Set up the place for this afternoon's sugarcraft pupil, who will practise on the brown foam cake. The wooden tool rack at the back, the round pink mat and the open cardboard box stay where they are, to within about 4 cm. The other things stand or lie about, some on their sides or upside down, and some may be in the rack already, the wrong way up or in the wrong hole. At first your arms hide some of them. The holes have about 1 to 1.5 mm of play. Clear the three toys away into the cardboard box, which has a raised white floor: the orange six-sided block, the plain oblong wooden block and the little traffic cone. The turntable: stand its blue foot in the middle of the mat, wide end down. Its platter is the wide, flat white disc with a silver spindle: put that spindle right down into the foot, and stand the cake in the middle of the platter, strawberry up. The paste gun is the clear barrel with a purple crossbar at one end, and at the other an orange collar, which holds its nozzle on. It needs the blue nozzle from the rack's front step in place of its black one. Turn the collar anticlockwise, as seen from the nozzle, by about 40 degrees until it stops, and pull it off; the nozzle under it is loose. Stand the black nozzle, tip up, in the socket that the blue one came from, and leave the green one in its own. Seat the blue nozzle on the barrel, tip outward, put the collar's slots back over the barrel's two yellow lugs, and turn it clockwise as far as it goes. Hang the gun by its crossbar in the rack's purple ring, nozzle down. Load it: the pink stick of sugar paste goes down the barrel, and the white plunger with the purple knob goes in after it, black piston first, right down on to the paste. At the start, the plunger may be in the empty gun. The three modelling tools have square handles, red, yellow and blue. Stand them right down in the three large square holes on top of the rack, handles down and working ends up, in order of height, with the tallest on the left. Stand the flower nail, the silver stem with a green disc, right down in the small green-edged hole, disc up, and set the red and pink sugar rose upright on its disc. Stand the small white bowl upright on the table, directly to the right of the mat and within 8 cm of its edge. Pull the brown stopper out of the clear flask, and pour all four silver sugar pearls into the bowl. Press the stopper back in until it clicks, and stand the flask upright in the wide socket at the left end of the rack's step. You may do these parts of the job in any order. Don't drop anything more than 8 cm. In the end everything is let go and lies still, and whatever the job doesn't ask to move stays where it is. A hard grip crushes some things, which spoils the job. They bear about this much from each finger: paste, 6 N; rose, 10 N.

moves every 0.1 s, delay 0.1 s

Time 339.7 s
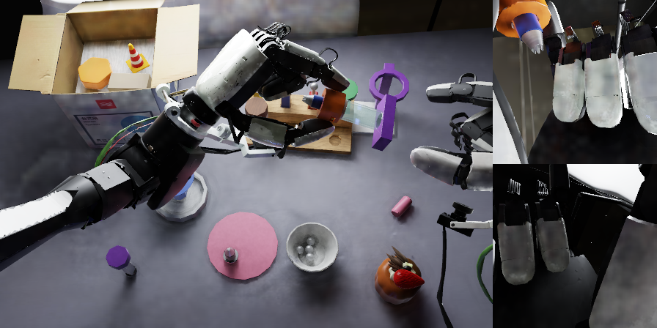C561 R540621329416458534466491406071 L513617334583482447532437570032

R491505500505495513500
R492504500504496510500
R493503501505496509500
R493502501505495510500
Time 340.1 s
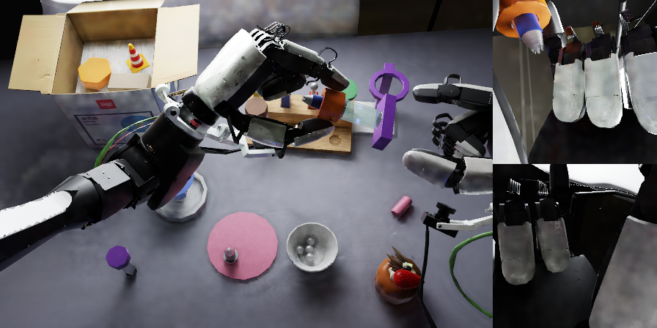C561 R537622329422443526474493404071 L512617334583482447531436570032

R493503501505495510500
R495504501503498506500
R498503500
hold
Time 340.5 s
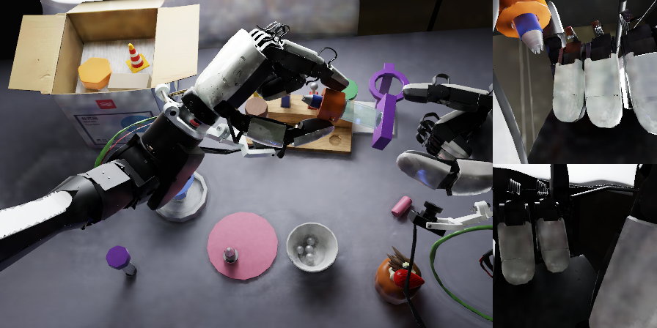C561 R535622329428433518479495402071 L512617334583482447531436570032

hold
hold
hold
R493500502500501503500
R488501502500501505500
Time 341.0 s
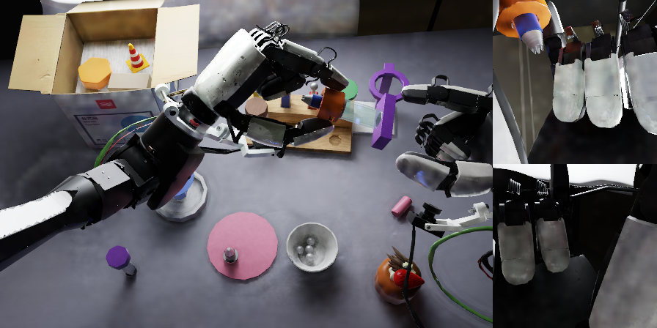C561 R535622329428433519479496402071 L512617334583482447531436570032

R485502501500501506500
R486501501500500504500
R489499501
R491497502
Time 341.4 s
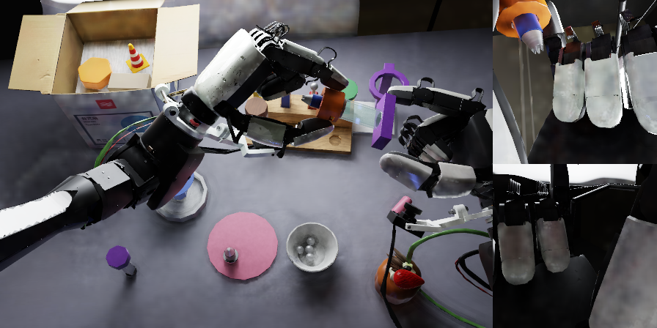C561 R530623330432429519478494403071 L512617334583482447531436570032

R492497502
R493497502
R494498501
R494499500
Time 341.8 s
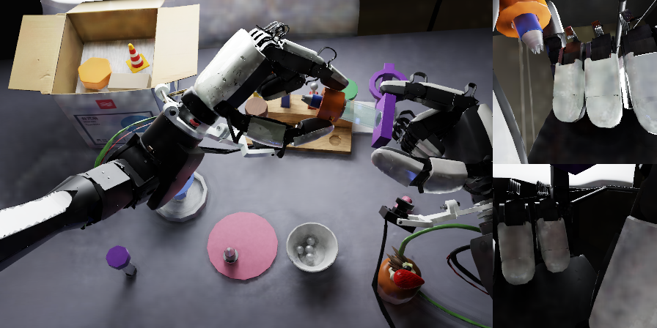C561 R528622330432429519478496403071 L512617334583482447531436570032

R496499500500500500476
R497499500499500500476
R499499500499500500483
R499499500500500500492
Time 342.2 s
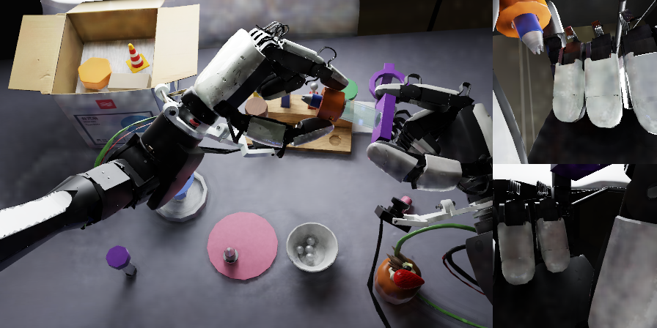C561 R527622331432429519478495403059 L512617334583482447531436571032

R499499500500500500492
R499499500500500500492
hold
hold
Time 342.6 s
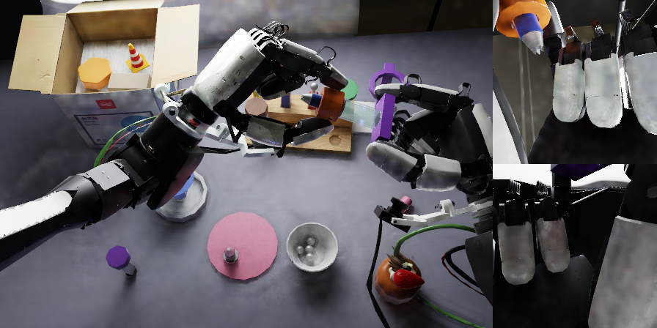C561 R527622331432429520477495403059 L512617334583482447531436571032

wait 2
L501500499500500501521
L501500500500500501521
L501500500500500500514
L500501500500500500509
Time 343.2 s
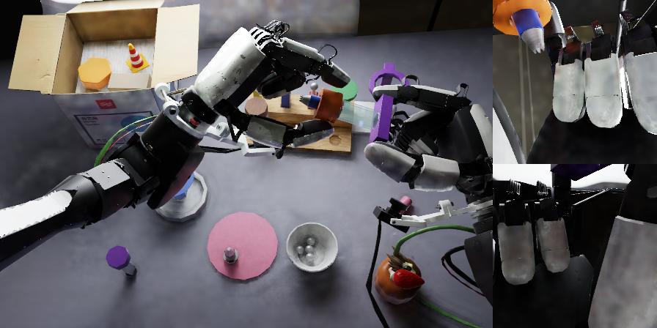C561 R527622331432430520478494403059 L512616334583481447531436570039

L500501500500500501507
L500501500500499501506
L500501500500500500505
hold
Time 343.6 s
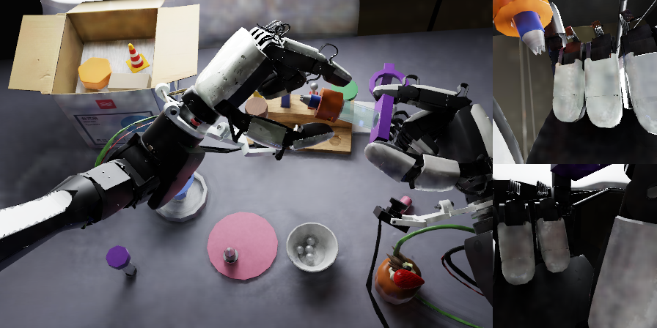C561 R527622331432430520478494403059 L513616334583482447531436570043

L493499502
L488498503
L489499503
L488499504
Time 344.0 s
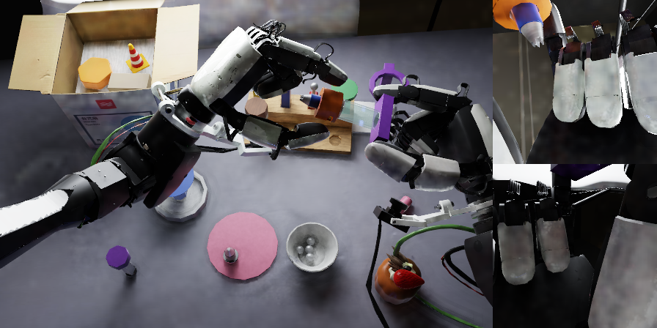C561 R527622331432430520478494403059 L511616334582481446531436571043

L490499503
L491499502
L491499502
L491499502
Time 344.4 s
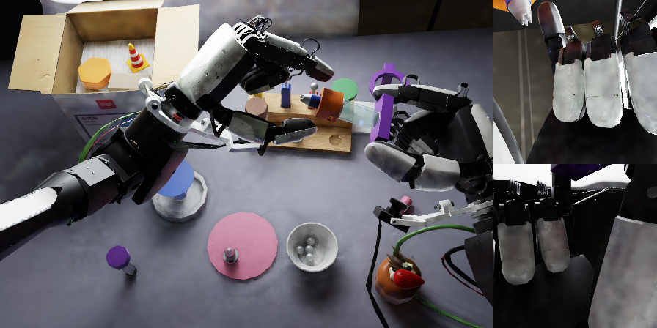C561 R527622331432429520478494403059 L507615335582481447531436571044

L491499502
L494499502
L497500501
hold
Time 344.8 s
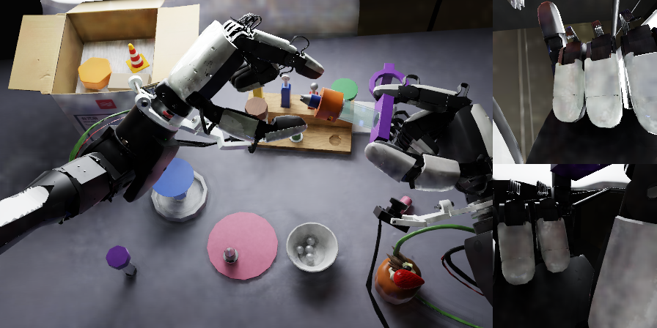C561 R527622331432429520478494403059 L505615336583481447531436571044

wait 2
R502500504503498493490
R503499509505496485490
R507498513506496481490
R511496516507497481490
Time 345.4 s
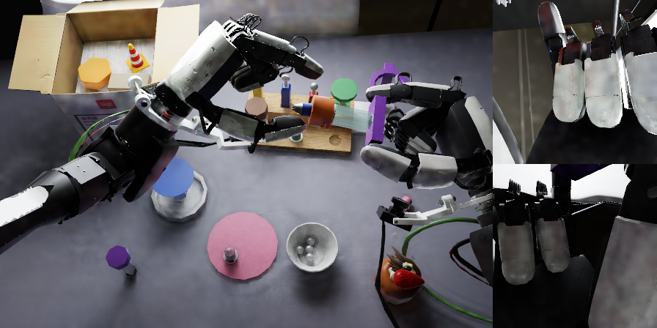C561 R526622331423438514483500402059 L505615335583481447531436570044

R510496516507496481490
R509497515506496482490
R509497515506497482490
R509497515507497481490
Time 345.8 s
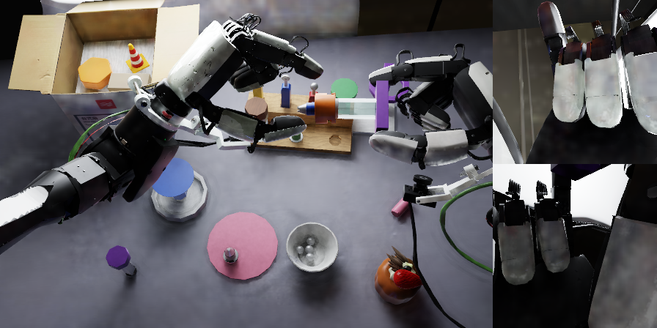C561 R528622336409459503492511401059 L505615336583481447531436570044

R509496515507496481490
R509495516506497482490
R510495517506498482490
R509495516507497482490
